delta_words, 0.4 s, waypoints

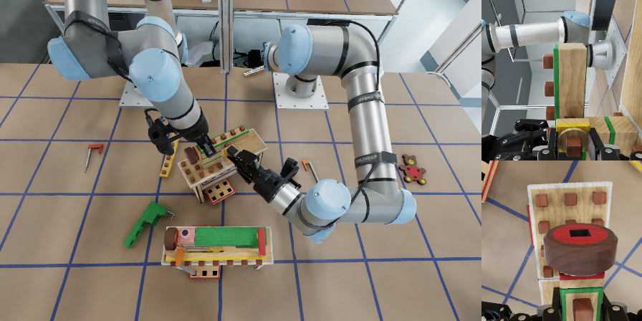R -68 555 358, 22 97 14, -52 -1 86, 32. L -2 554 341, -72 0 69, 0 100 0, 30. Camera 809, 4 87 50, 100 -4 0

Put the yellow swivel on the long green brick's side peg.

R close 32 L left 2 up 1 away 3 tipaway 0 close 30
